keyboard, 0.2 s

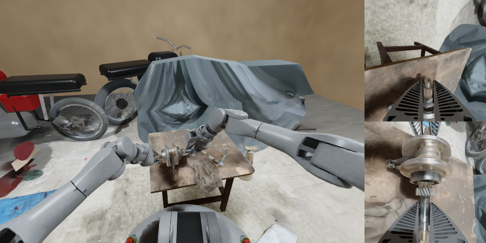R 40 572 645, -39 85 34, -28 -46 84, 23. L -138 573 593, 24 73 64, -26 -59 77, 23. Base. Camera 628, 0 50 86, 100 0 0

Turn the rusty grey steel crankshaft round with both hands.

R> a5 w11 i1 q4 l3 x10 L> d3 r1 s11 i1 q5 l2 x10
